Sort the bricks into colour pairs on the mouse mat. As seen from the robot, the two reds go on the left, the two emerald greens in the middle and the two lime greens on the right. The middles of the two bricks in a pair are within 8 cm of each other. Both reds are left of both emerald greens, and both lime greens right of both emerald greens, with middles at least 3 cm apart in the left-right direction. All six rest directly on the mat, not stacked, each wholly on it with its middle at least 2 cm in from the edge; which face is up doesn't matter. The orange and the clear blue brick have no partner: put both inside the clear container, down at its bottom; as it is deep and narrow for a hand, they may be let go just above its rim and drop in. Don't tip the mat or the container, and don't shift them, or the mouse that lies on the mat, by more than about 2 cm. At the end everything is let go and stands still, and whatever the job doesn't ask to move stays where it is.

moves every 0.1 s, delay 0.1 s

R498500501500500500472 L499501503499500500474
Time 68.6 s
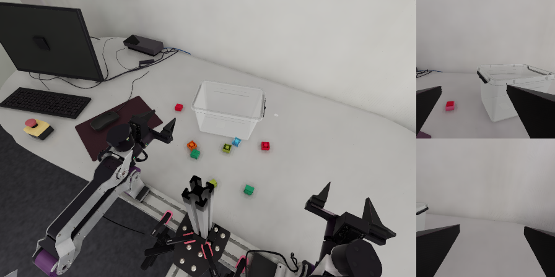C555 R592622296552501586585491449089 L460627368545506589589497455089

R495499503500499500473 L499505507498500501474
R490500506499498501485 L495508514495499503486
R489500506 L493512517493498505500
R486500508499496501500 L488516524489496507500
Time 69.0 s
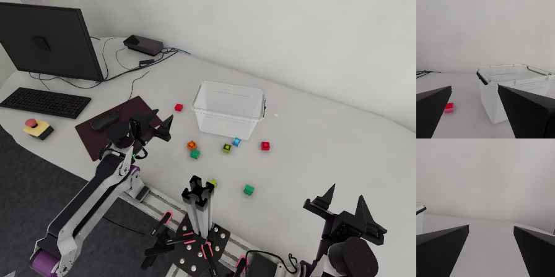C555 R591623296553502585584491447062 L460627370547507588588498453063

R486500509499495501500 L484519529486495508500
R486500509499496501500 L483522533480496510500
R486499508499497501500 L482524536476496512500
R483499510499495502500 L484525540472495514500
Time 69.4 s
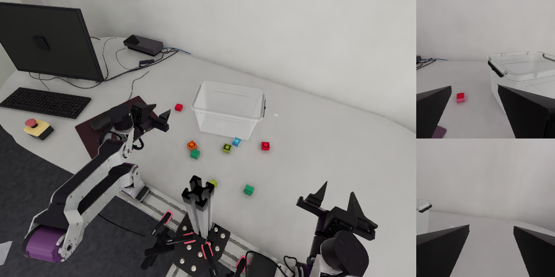C555 R587624299551505586586491449062 L454632383540532586591502458063

R482499510499495502500 L487526541469495514500
R481501511497495502500 L493526541468496514500
R479501512497494502500 L497526541468497514500
R477502514496493503500 L504527540468499513500
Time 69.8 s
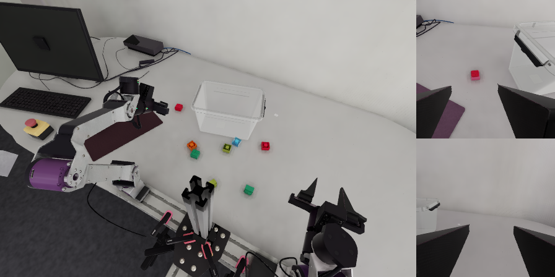C555 R581624302547509588588491454062 L449640398524570567593504463063

R475503515495493503500 L509528539469499511500
R466506520492491503500 L515530537471499510500
R457508524490488505500 L518533535472499509500
R446513531484483505500 L520534530477500506500
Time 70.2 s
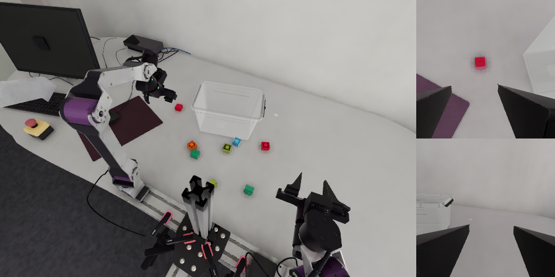C555 R571626308539517591592493462062 L452647410512591540593503464063

R440515535481481505500 L519535527481500505500
R436518537477479505500 L514531516487500504500
R435520536475477504500 L510527510492500502500
R436519537474478502500 L504517502495500501500
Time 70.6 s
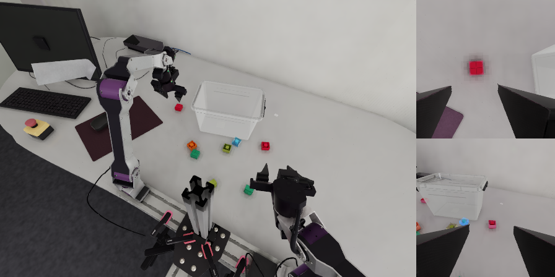C555 R546632322508546588600495494062 L458658419506598519593501464063

R437520537474478500500 L502508500
R437521538475478498500 L501504498
R438522537476479497500 L501502498
R440523536478481496500 L501502498
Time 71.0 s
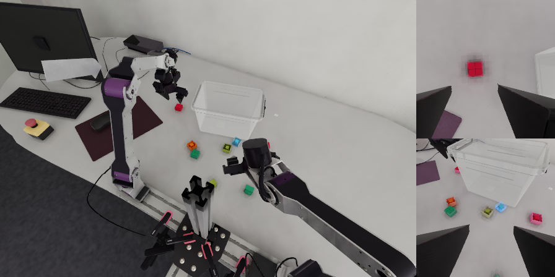C555 R525639333487571569598497522062 L458660420506598518593501464063

R443523535480483495500 L501503498
R446524533483485495500 L501502498
R448524531486486495500 L501502499
R451525529488488495500
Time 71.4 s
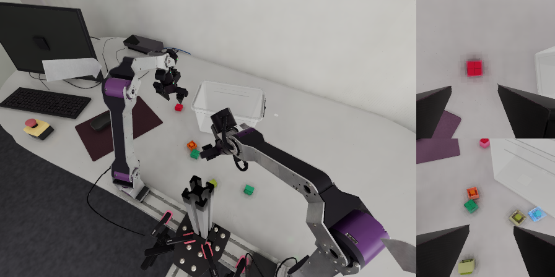C555 R505646345480587545590499544062 L458660419506598517593501464063

R453526527490490495500
R460526524492492496500
R465526520494494498500
R476522514496496499500
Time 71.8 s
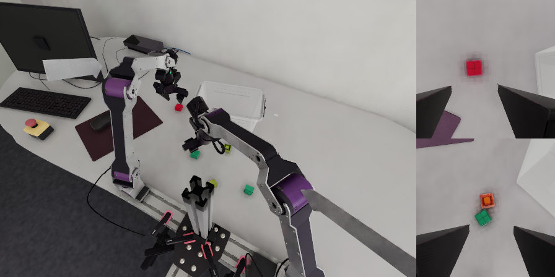C555 R490654355481593531584499555062 L458660419506598517593500464063

R484518508498497499500
R491511503
R494504501
R496500500
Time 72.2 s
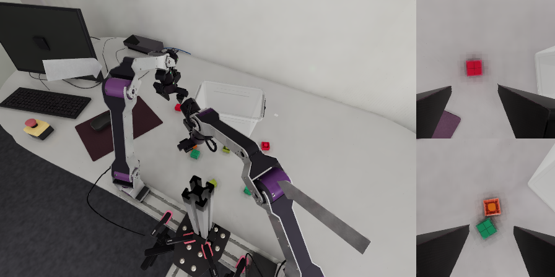C555 R486661358482595527582499557062 L459660419506598517593500464063

R496499500
R497500499
R497499499
R497500499
R498500500
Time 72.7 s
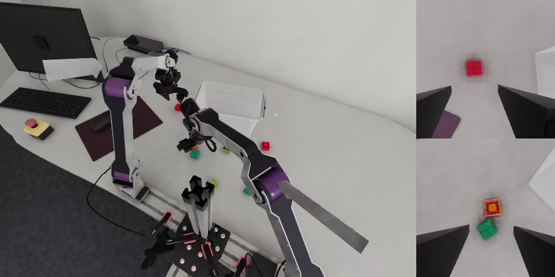C555 R485661358482595527582499557062 L459660419506598517593500464063

hold
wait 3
R498507504501498502491 L501507503500499500491
R496513508503496503491 L502513507500498500491
R496525513507493506500 L503527512500496500495
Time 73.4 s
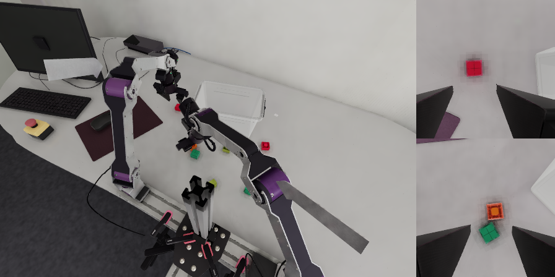C555 R483661359478593529580500560056 L459662420506598516594500465057

R496536516509489508500 L504536516500494500500
R500537512505493505500 L503535511499496501500
R501533509502498502500 L502529506
R498522507 L501518504
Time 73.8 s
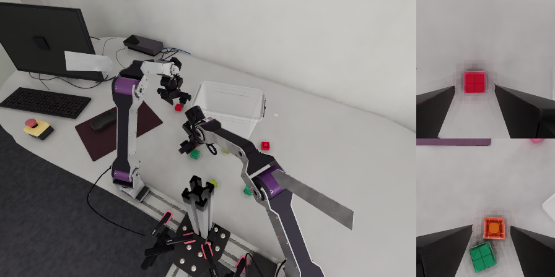C555 R480671365466587536573500569053 L460673424505599516596500471054

R499515504 L500511503
R500509503499500500460 L500506502500500500460
R500505503500500500460 L500504502500500500460
R501502503500500500461 L500502501501500500461
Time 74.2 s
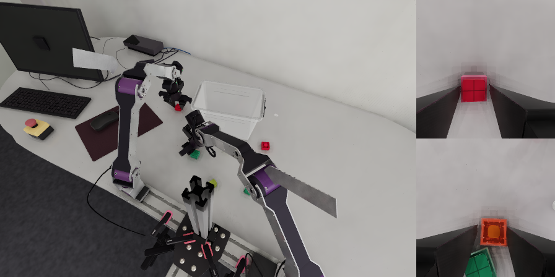C555 R479676366466587535572500569035 L460677425505599516596500471035

R501502502500501500469 L499501501501500500470
R502502501500501500469 L499500501500500500471
R502502501500501499469 L499500500500500500471
R502502501
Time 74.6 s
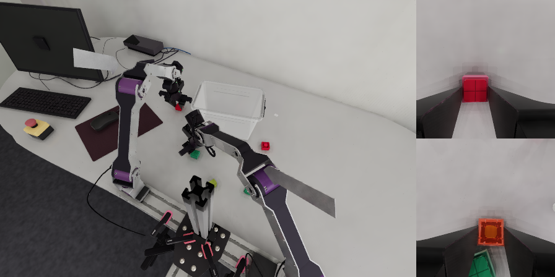C555 R479676366465587535572500569031 L461677426505598517596500471031

R502502500
R502502500
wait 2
R501489500 L499491498
R501478500 L499481497
R509462490502502502490 L491472500501488501490
R517448483505504504490 L483466504502477502490
R527435475508507505490 L473469507504466503490
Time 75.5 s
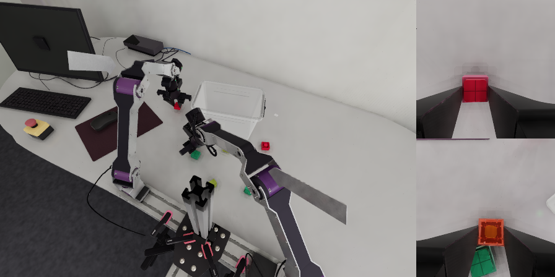C555 R481670363467587535573501568031 L459672424502599516598501482031

R534431472509510505490 L466475506505459504490
R534426481510512506490 L466483496505457504490
R531422494512512507490 L470486488506457504490
R525430522513513507490 L476489477507458504490
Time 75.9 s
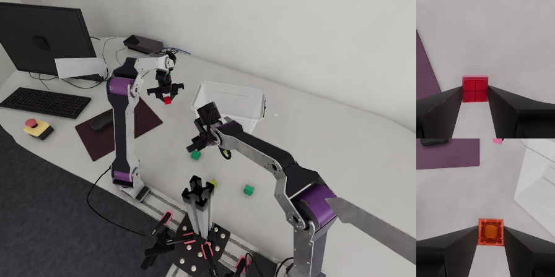C555 R494642356467579552584499555031 L445663424484597519587505548031

R520439543513514507490 L481491470508459505490
R517461563512513507490 L486492467508466504490
R518479571510512506490 L492493467508473503490
R525498572508512504490 L493493474506482502490
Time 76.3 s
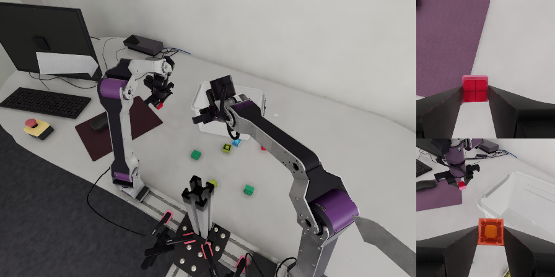C555 R501624373471567568591499541031 L438662413471594516553502584031

R530508570508510504490 L493494482503491502490
R528512553505507503490 L495495492502496501490
R525513536503504502490 L499497498
R514508520 L500498500
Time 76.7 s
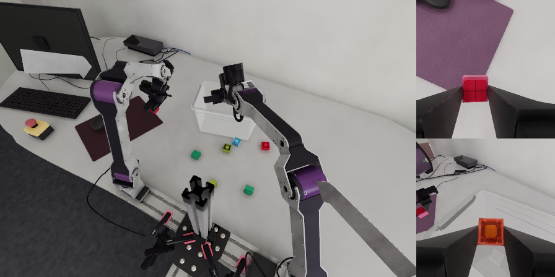C555 R513628398478560577596500528031 L436660407467593515542500591031

R508504512501501500490
R504498507502500500523 L500498501
R502497504501499500523 L500498501
R502497502501500500519 L500498501
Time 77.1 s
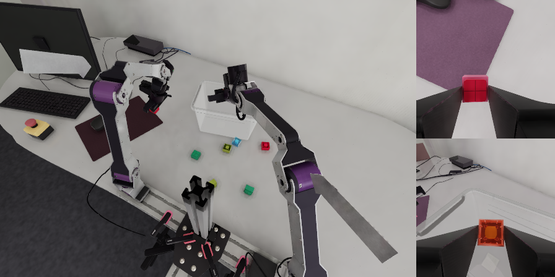C555 R514629400478559578596500527042 L436660407467593515542500591031

R501496501
R500497500
R500497500
R499498500
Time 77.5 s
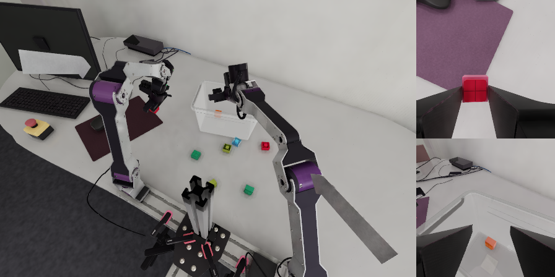C555 R515628401478559578596500527053 L436660407467593516542500591031

hold
hold
R502497493 L493501505499501500490
R505496486499501500500 L486502511499502499490
